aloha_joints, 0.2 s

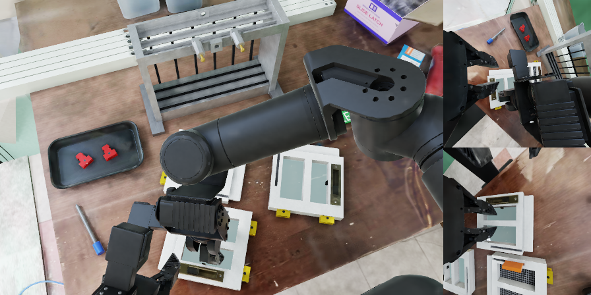R joints -88 -6 110 -83 -146 67 -55, 302 2 24, -8 -15 -98, 87 -50 1, 34. L joints -93 77 -114 -153 107 30 50, 293 120 133, 47 -33 -82, -57 -82 0, 43. Camera 155 50 783, 42 -15 -89, -34 -94 0
[-1.617, 1.339, -1.986, -2.671, 1.862, 0.516, 0.880, 0.40, -1.532, -0.111, 1.921, -1.453, -2.550, 1.173, -0.958, 0.32]

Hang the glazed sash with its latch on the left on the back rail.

[-1.617, 1.339, -1.986, -2.671, 1.862, 0.516, 0.880, 0.41, -1.518, -0.116, 1.916, -1.443, -2.554, 1.172, -0.964, 0.00]
